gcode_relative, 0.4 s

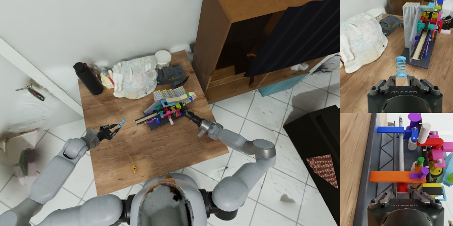R 562 -108 85, 65 76 3, -4 -1 100, 24. L 427 274 190, 55 -49 -67, -73 -68 -9, 27. Camera 78 -21 1264, 36 -2 -93, -8 -100 -1

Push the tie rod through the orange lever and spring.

T1 G91 G1 X0.0 Y0.0 Z0.0 A0.0 B0.0 C0.0 S0.0
T2 G91 G1 X-13.6 Y-8.2 Z-28.5 A13.8 B-8.7 C-5.0 S0.0
